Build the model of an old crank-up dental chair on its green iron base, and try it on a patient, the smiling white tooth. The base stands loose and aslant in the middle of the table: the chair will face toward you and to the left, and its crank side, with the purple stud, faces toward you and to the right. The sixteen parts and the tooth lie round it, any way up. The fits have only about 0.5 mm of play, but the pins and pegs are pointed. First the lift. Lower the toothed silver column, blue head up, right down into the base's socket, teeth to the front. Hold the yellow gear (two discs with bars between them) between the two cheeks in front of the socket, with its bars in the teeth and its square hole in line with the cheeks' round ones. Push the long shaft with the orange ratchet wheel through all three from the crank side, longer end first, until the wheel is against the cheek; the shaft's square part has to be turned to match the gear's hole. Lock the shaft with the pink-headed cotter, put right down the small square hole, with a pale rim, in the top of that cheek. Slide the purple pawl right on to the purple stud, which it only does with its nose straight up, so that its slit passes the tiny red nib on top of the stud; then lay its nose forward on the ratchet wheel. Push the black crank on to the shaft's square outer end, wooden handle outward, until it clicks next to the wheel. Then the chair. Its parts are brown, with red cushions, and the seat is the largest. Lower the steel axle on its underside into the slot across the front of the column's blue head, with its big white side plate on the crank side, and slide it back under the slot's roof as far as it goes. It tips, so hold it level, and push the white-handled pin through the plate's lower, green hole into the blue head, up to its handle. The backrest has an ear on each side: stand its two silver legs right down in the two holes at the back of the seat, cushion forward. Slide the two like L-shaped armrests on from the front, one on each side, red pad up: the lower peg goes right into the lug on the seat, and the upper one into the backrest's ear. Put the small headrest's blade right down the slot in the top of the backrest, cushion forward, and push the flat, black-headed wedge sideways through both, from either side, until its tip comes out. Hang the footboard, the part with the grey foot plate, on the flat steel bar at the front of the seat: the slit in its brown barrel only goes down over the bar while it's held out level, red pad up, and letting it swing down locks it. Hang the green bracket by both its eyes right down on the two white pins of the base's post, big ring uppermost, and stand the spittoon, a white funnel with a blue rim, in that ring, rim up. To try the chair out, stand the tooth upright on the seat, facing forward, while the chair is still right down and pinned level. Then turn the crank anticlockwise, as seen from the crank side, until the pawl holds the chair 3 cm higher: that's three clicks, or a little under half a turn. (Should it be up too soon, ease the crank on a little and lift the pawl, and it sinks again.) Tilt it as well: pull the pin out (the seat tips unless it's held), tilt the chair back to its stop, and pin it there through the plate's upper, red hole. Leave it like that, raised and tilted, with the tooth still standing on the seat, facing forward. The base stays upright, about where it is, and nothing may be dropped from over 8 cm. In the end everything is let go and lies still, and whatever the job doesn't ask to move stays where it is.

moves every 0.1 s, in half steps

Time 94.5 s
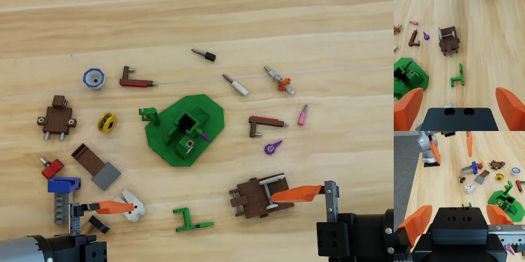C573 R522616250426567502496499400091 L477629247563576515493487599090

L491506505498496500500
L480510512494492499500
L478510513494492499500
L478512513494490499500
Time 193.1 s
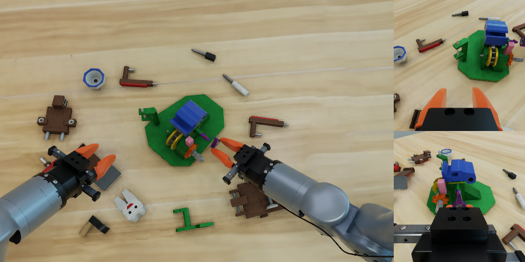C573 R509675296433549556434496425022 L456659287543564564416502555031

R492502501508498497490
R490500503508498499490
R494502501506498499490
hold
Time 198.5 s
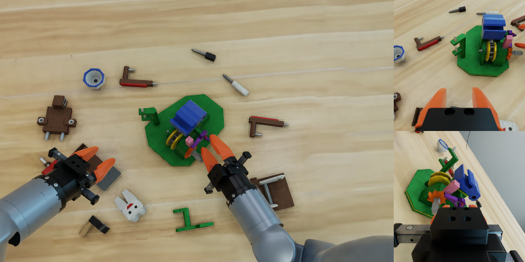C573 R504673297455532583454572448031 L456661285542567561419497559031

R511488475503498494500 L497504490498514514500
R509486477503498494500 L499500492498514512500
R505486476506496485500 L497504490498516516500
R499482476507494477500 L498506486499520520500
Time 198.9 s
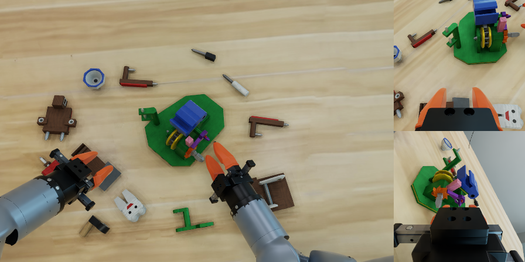C573 R506671292456534584463578449031 L455662283541573555428489568031

R494484481506496483500 L500504488498516514500
R492480483506496487500 L500504488498514512500
R493484479506494481500 L498506486498516514500
R491478477509494479500 L498508484498518514500
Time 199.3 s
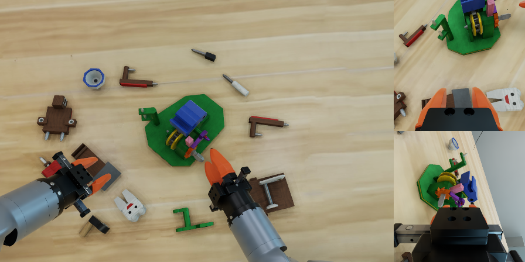C573 R505668288459536584477585452031 L454663280539578549438482577031

R494486485505496489500 L499504492499512508500
R492486485505496491500 L499506490497512508500
R492486481506496481500 L498508486497516512500
R489480476506494481500 L496508485496518514500
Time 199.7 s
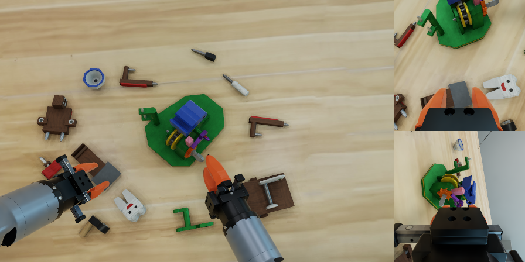C573 R503665285461537584489589456031 L453665277538582543449479584031

R492484483505494489500 L497506490499512508500
R492486485505494489500 L499506490499510508500
R492486481506494481500 L496510483497516512500
R489482476506494481500 L498510484497520512500
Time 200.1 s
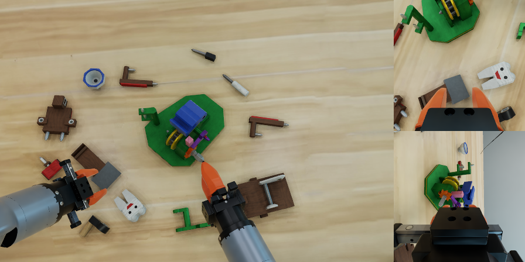C573 R502663281462539584503591459031 L453666274536585538461477589031

R492486485503496488500 L497506490497512508500
R492486485504494486500 L497506490497512508500
R492484481506494481500 L498510484497518510500
R487482476508492481500 L496512481497520512500
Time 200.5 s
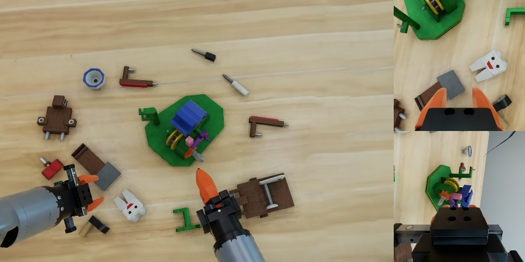C573 R500660277463540584516592463031 L452668271534588532473477594031

R490488485505494489500 L498508488497512508500
R494488485503496488500 L500508488497512506500
R492486483506494481500 L498510482497520510500
R487482478507492479500 L497512479495522509500
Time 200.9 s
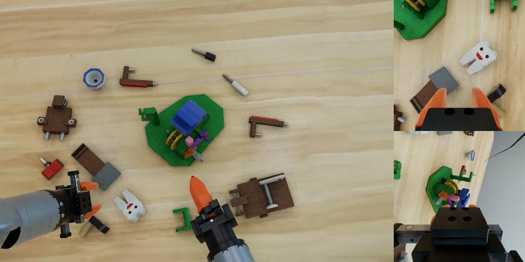C573 R498658274465541584530590468031 L451670268532591526487477597031

R492488487503494488500 L499506490497512506500
R492488487503494488500 L497508492497512506500
R492488481506492481500 L498512484495520507500
R487482478507492479500 L496512481495520509500
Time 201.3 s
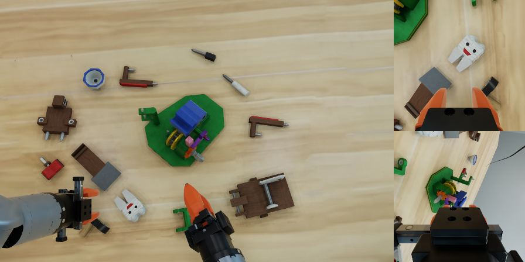C573 R496655270466543584543586473031 L451672265530593519500480598031

R487484478507492479500 L496512481495522509500
R487486478507490479500 L498514482495524509500
R488488480507492479500 L498514484495522507500
R488488482505492480500 L498512484493520505500
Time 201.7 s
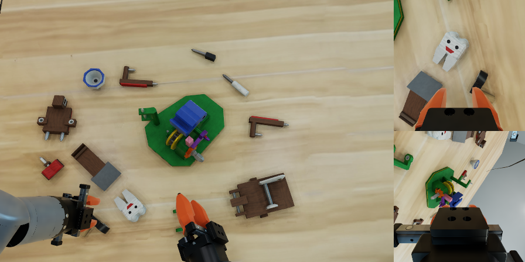C573 R494652266468544584558579481031 L450674261527596511518484597031

R488490482505492480500 L498510486493518505500
R490492485504494482500 L497510490495518505500
R490494487504494484500 L499508490495516505500
R491494489504494486500 L499508492495514505500
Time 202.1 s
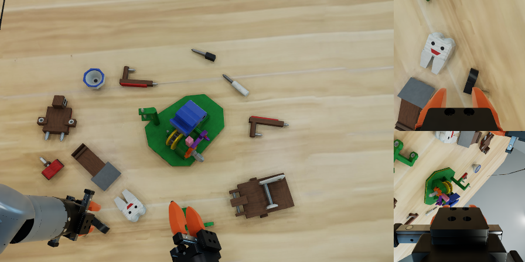C573 R491650263469546583568572486031 L450676259524597504531488594031

R493494491504494486500 L499508492496514503500
R493494491504494486500 L499508492496512503500
R493496491502496488500 L499508494496510503500
R493498493502496488500 L501506494496510501500
